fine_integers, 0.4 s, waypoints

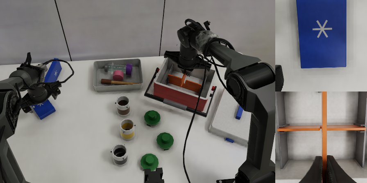R 425 -212 144, 18 -11 -98, -50 -87 1, 4. L 384 324 75, 21 14 -97, 54 -84 0, 86. Camera -211 34 919, 58 -6 -81, -10 -99 0
42500,-21238,14395,29595,-7826,3208,370,38448,32363,7492,-29194,-8617,-3735,8643

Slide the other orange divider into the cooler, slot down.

42952,-21742,13032,29764,-7741,3453,0,38447,32363,7492,-29179,-8635,-3719,8720
